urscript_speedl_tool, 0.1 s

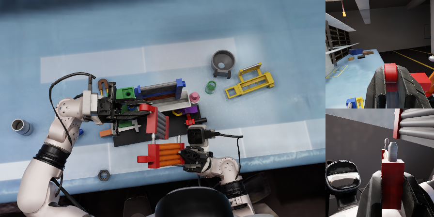R 32 708 101, -53 -85 9, -84 53 10, 19. L -36 632 182, 97 -25 -4, -3 7 -100, 14. Camera 952, 0 96 28, 100 0 0

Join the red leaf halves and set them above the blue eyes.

speedl(in_tool([0.000, 0.000, 0.000, 0.00, 0.00, 0.00]), a=5) # right
rq_move(255) # right
speedl(in_tool([0.056, -0.044, 0.030, -0.05, 0.68, 0.22]), a=5) # left
rq_move(255) # left
